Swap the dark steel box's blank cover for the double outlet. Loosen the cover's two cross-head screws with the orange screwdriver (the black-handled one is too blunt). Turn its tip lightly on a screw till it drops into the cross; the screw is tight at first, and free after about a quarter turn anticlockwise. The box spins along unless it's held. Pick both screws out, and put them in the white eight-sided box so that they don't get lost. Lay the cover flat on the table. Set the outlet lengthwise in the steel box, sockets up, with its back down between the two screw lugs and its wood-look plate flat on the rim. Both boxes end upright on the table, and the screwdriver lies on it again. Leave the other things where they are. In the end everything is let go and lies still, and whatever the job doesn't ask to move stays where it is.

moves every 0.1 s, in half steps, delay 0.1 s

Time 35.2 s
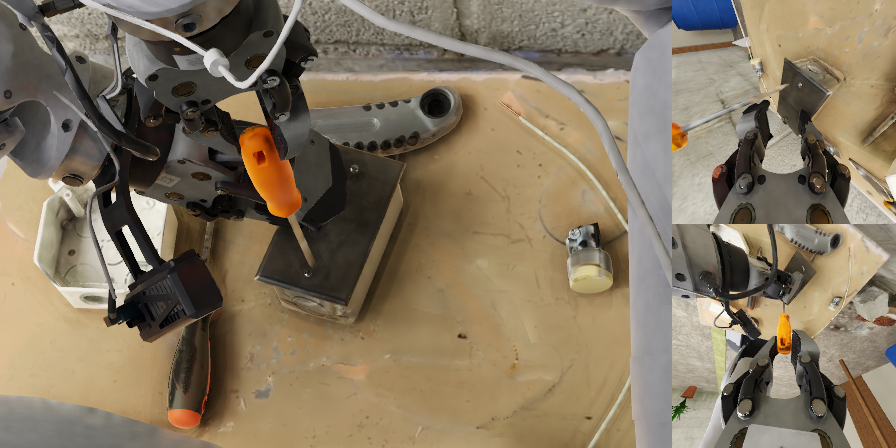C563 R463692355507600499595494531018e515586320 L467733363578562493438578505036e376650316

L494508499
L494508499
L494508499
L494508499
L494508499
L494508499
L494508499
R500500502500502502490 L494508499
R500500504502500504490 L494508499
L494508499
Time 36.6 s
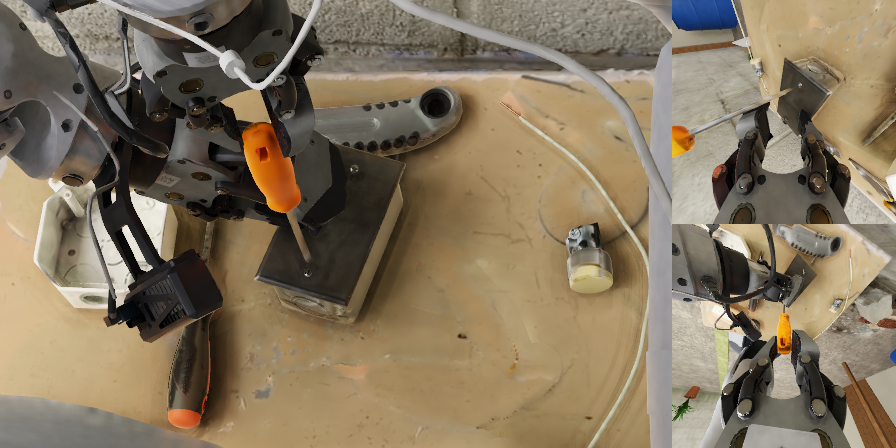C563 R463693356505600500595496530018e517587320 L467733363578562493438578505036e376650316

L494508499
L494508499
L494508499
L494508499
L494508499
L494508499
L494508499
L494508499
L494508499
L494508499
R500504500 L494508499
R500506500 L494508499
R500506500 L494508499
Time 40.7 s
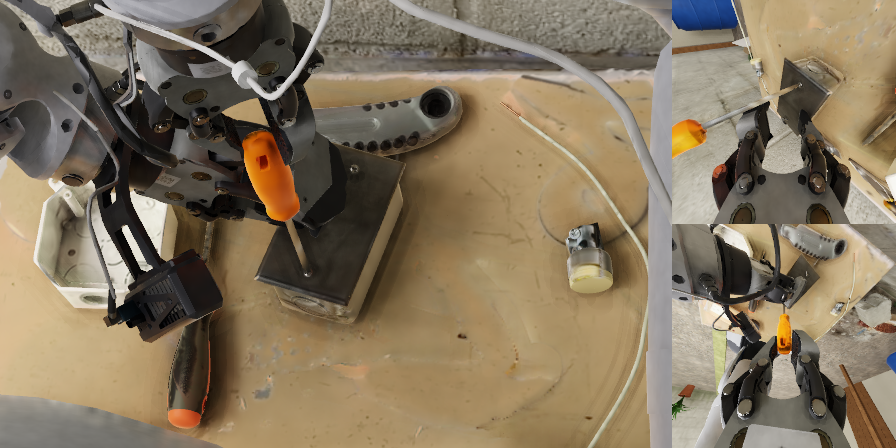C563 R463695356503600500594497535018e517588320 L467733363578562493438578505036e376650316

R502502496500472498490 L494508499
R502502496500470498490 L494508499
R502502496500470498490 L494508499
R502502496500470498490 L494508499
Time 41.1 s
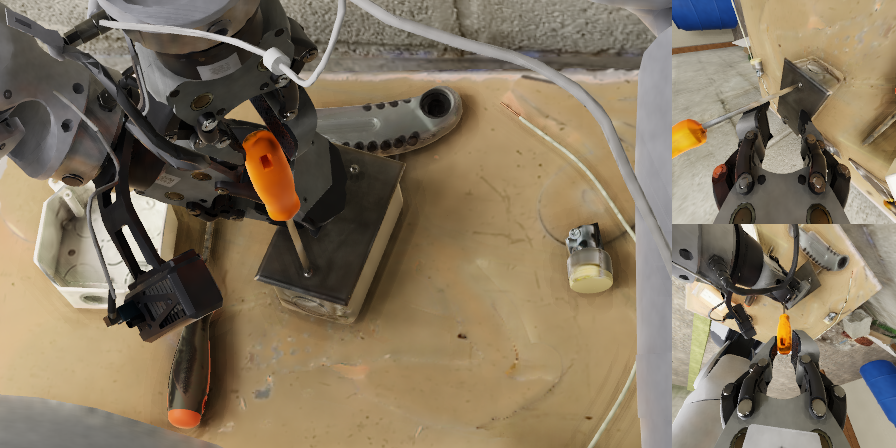C563 R463695356503600502585496553018e516586320 L467733363578562493438578505036e376650316

R502502496500472498490e504504502 L494508499
R500500496500474498490e504506502 L494508499
R500502496498476500490 L494508499
R500502496498474500490 L494508499
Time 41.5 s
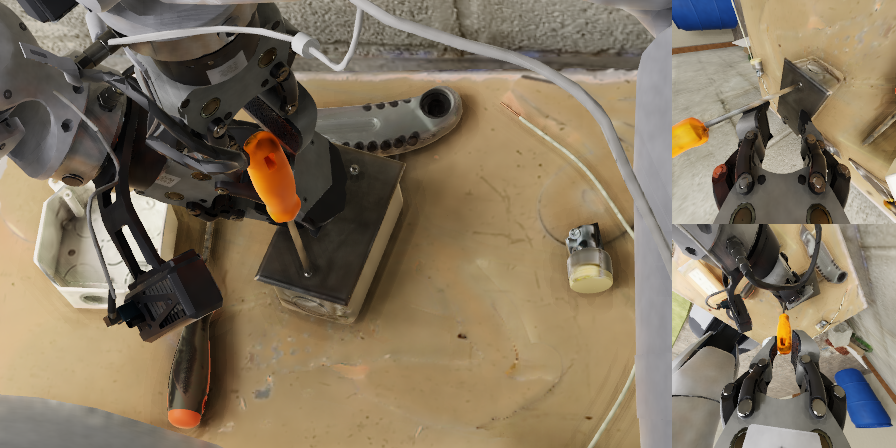C563 R463695356504600503572496569018e516587320 L467733363578562493438578505036e376650316

R500502496498474500490 L494508499
R500502496500474500490 L494508499
R500502496500474498490 L494508497
R497502494500474498490 L494508499
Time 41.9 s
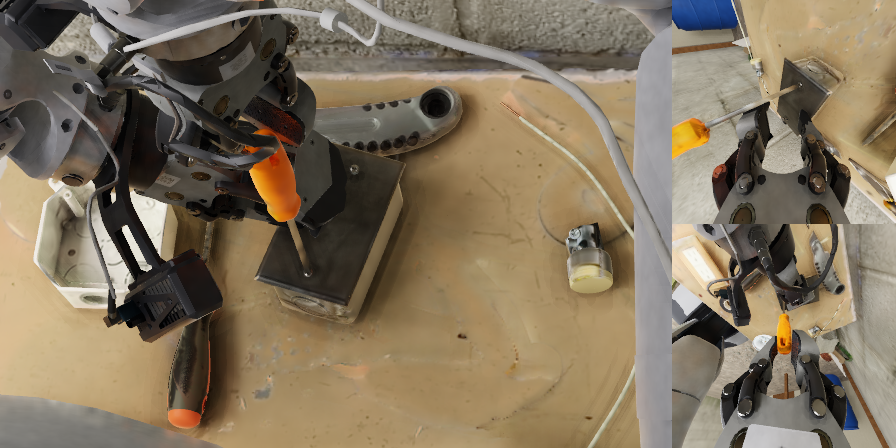C563 R463695356503600503558496582018e516586320 L467733363578562493438578505036e376650316

R499502494500470498490 L494508499
R499502494500468500490e506506501 L494508497
R499502494500464500490e508508503 L494508499
R499502494498462500490 L494508499
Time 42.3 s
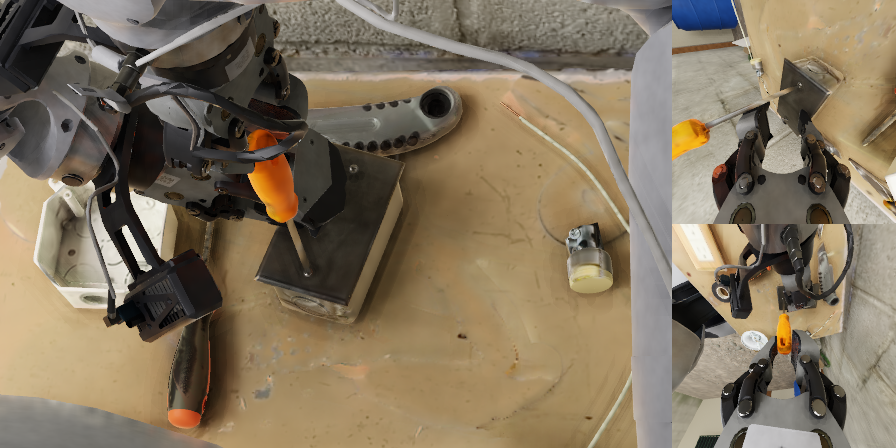C563 R462695356502600504538495593018e515586320 L467733363578562493438578505036e376650316

R499502494498462498490 L494508499
R501502494498462498490 L494508497
R501502494500460498490 L494508497
R501502494500460500490 L494508499
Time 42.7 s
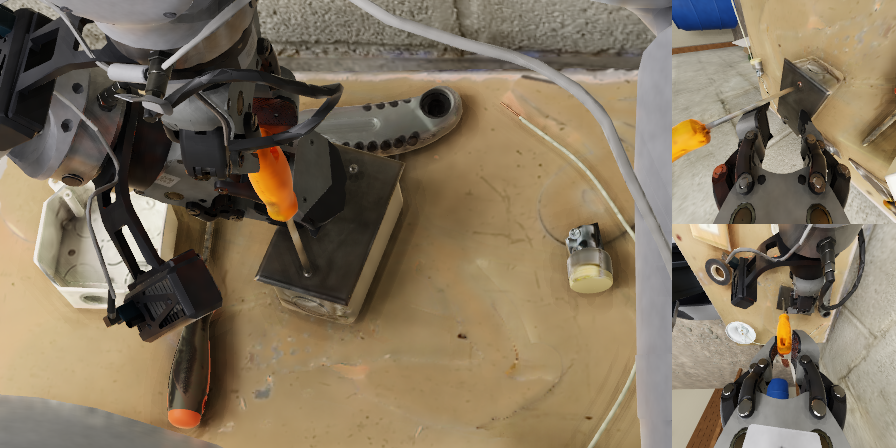C563 R462695356501600504510496599018e516586320 L467733363578562493438578505036e376650316

R501502494500460500490e510508503 L494508499
R503502494500460498490e512510503 L494508499
R501502494498462498490 L494508497
R501502494498462500490 L494508497
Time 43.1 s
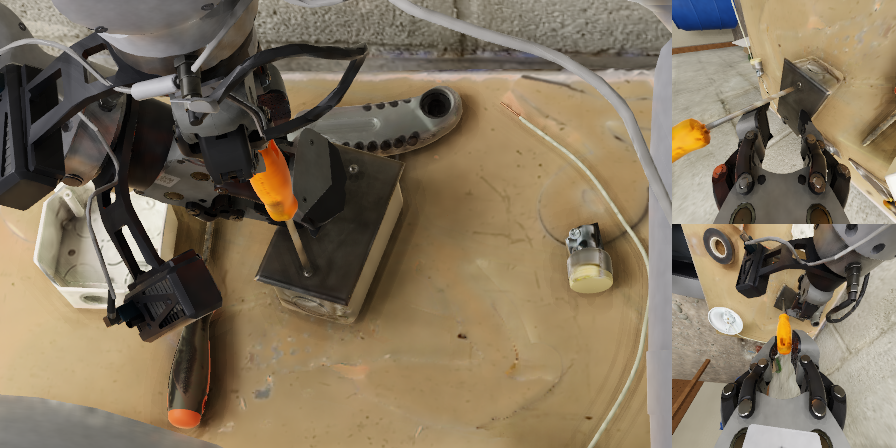C563 R462695356500600505480495598018e517587320 L467733363578562493438578505036e376650316

R503502494500462500490 L494508499
R503502494500460500490 L494508499
R503502494500460498490 L494508499
R503502494500462498490 L494508499
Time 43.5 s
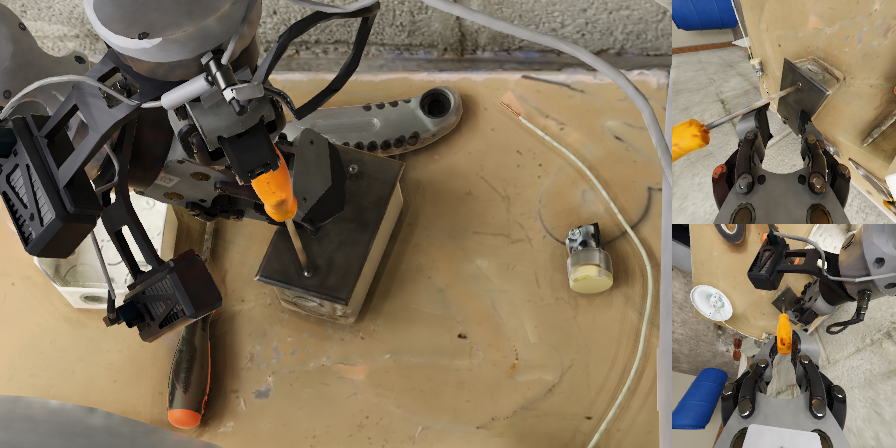C563 R462695356499600505453495588018e519587320 L467733363578562493438578505036e376650316

R503502494500462500490e516516505 L494508497
R506502495498462500490 L494508497
R506502495498462500490 L494508499
R504502496498462500490 L494508499
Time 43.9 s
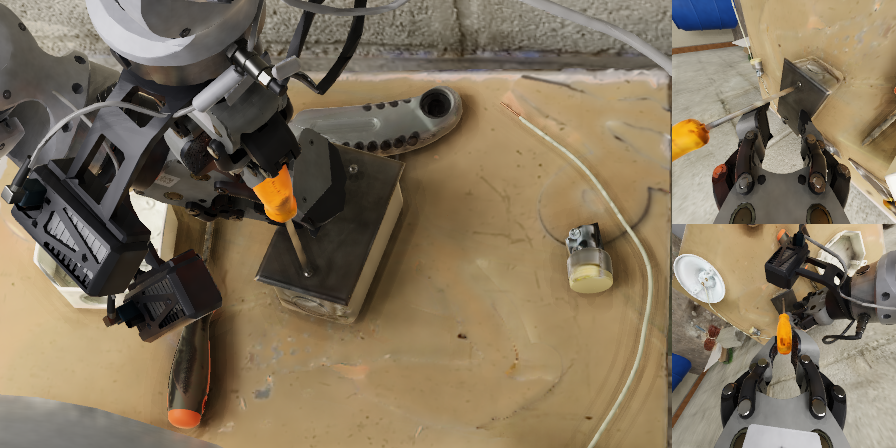C563 R463695356497600504429495571018e521589321 L467733363578562493438578505036e376650316

R504502496500462500490e500496500 L494508499
R504502496500462500490e488478495 L494508497
R506500495500460498490 L494508497
R506500495500460496490 L494508499
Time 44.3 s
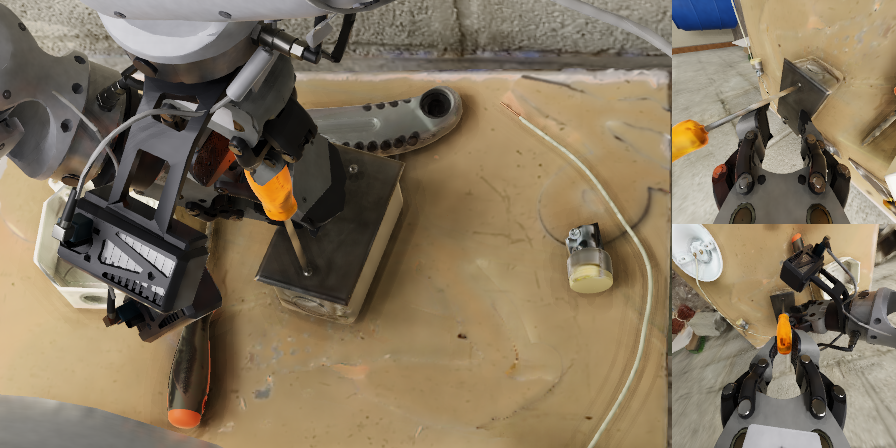C563 R462695356496600503412495548018e522589320 L467733363578562493438578505036e376650316

R506502495500460498490e484478495 L494508499
R508502497500460498490e475464490 L494508499
R510502497500460498490 L496508498
R508502497502460498490 L496508496
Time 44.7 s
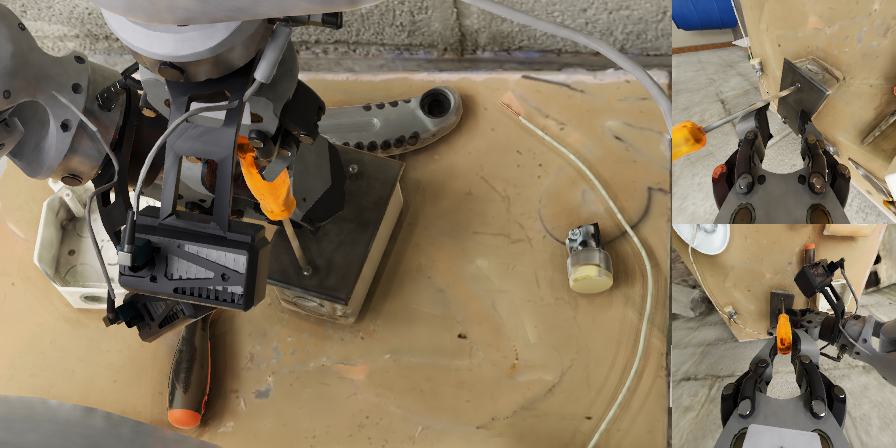C563 R462694356495600502402495520018e519585319 L467733363578562493438578505036e376650316

R508502497502460498490e469470489 L494508497
R508502497500460496490e467472489 L494508497
R508502499502466496490 L496508496
R508502499502474498490 L496508498
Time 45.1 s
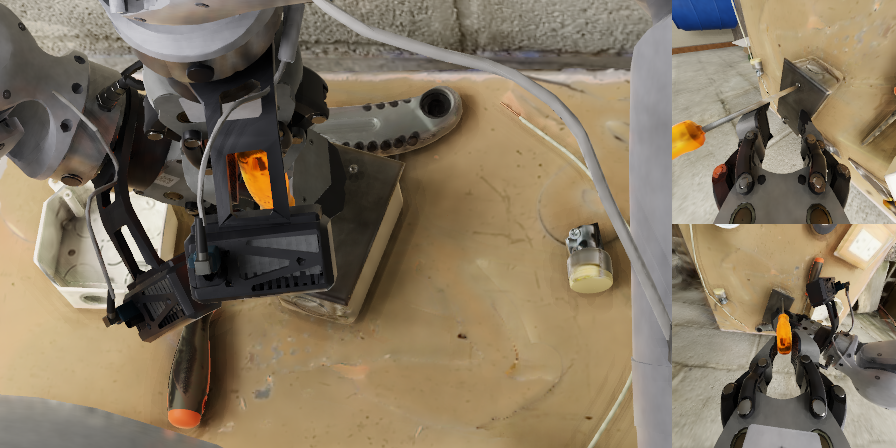C563 R462694355495600501401495491018e515581318 L467733363578562493438578505036e376650316

R506502499500486498490 L494508499
R506502501 L494508497
R504502502 L496508496
R504502500 L496508496
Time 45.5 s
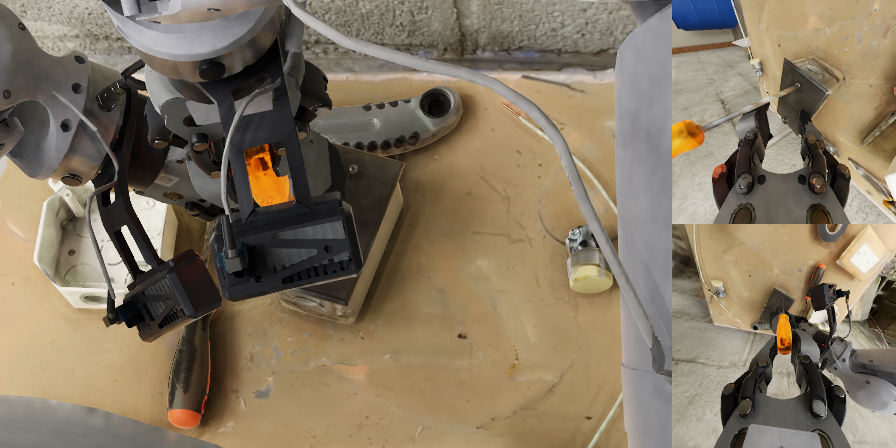C563 R462694355495600500402495483018e514580317 L467733363578562493438578505036e376650316

R504502500 L494508497
R504502500 L494508499
R504502500 L496508498
R504502500 L496508496
R504502500 L494508497
R504502500 L494508497
R504502500 L496508498
R504502500 L496508498
R504502500 L494508497
R502502502502512498490 L494508497
R500500502502524498490 L496508496
R498500500500530500490 L496508496
R496500502500534500490 L494508497
